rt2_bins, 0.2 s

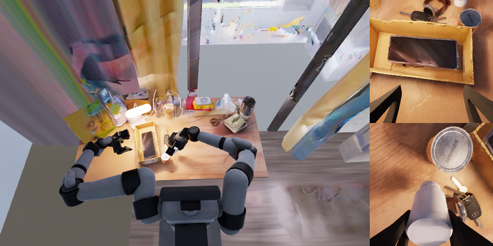R 408 68 105, -3 21 -98, 52 84 16, 41. L 405 335 177, 22 -62 -76, -96 -29 -4, 71. Camera -153 10 1344, 51 0 -86, -3 -100 -2

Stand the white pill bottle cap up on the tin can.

0 127 125 136 141 130 127 187 125 119 131 115 133 132 51
